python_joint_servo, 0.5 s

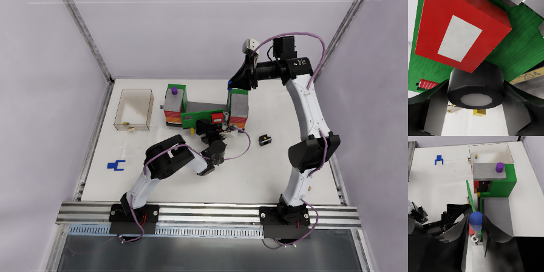R joints 12 110 126 -59 -67 -41, 391 -75 364, 9 96 -26, 100 -9 1, 18. L joints -59 127 58 70 -67 60, 371 25 104, 99 16 1, 9 -50 -86, 66. Camera -173 12 956, 50 1 -87, 2 -100 -1
right.servo_j([0.205, 1.922, 2.205, -1.027, -1.172, -0.712])
right.gripper.move(0.018)
left.servo_j([-1.025, 2.221, 1.011, 1.228, -1.175, 1.054])
left.gripper.move(0.066)

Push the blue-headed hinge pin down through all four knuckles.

right.servo_j([0.205, 1.922, 2.205, -1.030, -1.170, -0.712])
right.gripper.move(0.000)
left.servo_j([-1.017, 2.230, 1.020, 1.233, -1.169, 1.059])
left.gripper.move(0.025)
